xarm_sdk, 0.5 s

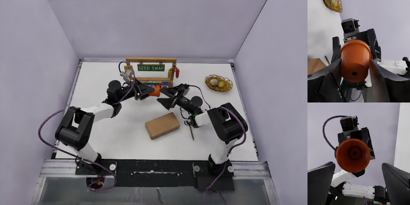R 338 -31 204, 55 83 11, -3 14 -99, 83. L 351 24 221, 47 -88 -4, -21 -16 97, 49. Camera -149 10 974, 50 0 -87, 1 -100 1
right.set_servo_cartesian([338.3, -31.4, 203.7, -83.9, 6.0, -33.3])
right.set_gripper_position(775)
left.set_servo_cartesian([350.8, 23.9, 221.2, 92.5, -14.8, 27.5])
left.set_gripper_position(456)

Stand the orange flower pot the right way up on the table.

right.set_servo_cartesian([353.7, -19.0, 214.1, -82.8, 6.2, -34.4])
right.set_gripper_position(784)
left.set_servo_cartesian([350.7, 23.9, 220.1, 92.8, -14.6, 27.4])
left.set_gripper_position(317)
